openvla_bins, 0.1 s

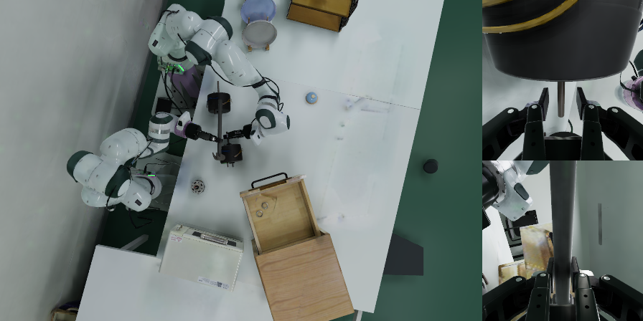R -103 -93 1328, 90 33 -27, -29 0 -96, 21. L -72 -125 1501, -86 16 49, -49 4 -87, 40. Camera 1554, 0 -5 -100

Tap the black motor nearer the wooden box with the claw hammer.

128 128 128 128 128 128 1 128 128 127 128 127 128 0
